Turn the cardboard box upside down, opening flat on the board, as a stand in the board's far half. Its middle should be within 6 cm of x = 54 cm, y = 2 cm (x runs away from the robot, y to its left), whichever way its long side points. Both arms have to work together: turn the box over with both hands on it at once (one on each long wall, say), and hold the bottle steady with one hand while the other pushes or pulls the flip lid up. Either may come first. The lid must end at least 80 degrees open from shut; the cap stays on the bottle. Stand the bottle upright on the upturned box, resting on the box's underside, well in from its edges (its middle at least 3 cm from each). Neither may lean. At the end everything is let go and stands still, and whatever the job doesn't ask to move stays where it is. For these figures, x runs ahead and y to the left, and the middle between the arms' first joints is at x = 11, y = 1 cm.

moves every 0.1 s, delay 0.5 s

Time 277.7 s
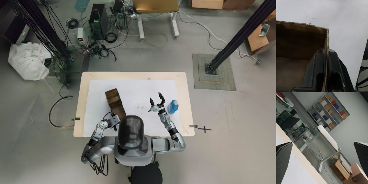C569 R533741338461492592562424520082e567732255 L481764296577555534539502408003e428731238

R498506498503494493500 L511500492500504499497
R498507498504493492500 L511500493501504499497
R497511497504491490500 L514499491500506499497
R500508498503494493500 L510499494500504500497
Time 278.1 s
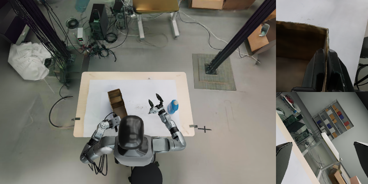C569 R529744336449493586552418524082e568731257 L483764294578555531534504406003e427730239

R501508497503494493500 L510499494500504500497
R502509497503493492500 L510499494501504500497
R501512496504491491500 L513499492501506500497
R502509498503494493500 L510499494501504500497
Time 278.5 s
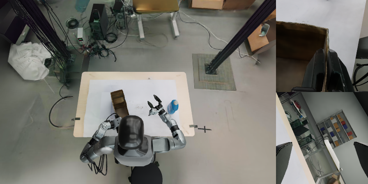C569 R527748334440495580541413526082e568730260 L487764292579554527530503405003e427731239

R503510497503495493500 L510499494501504500497
R503511497503494493500 L510499494501504499497e496498507
R503513497503492492500 L512499493501505499497e496498509
R503512497502493493500 L511499493501505499497
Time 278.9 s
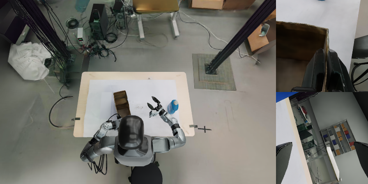C569 R525752332431499573530408527082e567730263 L490764290581555523526502403003e427731241

R502513496502495494500 L511499493500504499497
R501513497502495495500 L511500492500504499497
R500514498503495495500 L511500492500504500497
R500514498503495494500 L511499493500504499497
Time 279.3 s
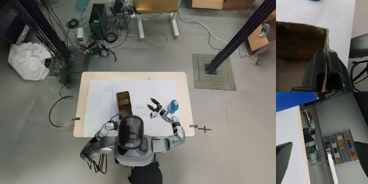C569 R524756330424503565519405526082e567729267 L492764288581555519521503402003e426732242

R501511499502497496500 L508499494500503499497
R500509501501499497500 L508499495500503499497
R499508502 L508499495501504500497
R498508503501501499500 L509499495501504500497
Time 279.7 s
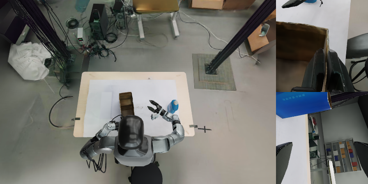C569 R524761328419507558509404525082e565729270 L495764286582555515517503401003e426732245

R499507504502501499500 L509499494501504499497
R499507504502500498500 L508500495500503499497
R500507504 L507499495
R500505504 L506499497501502499497e498499507
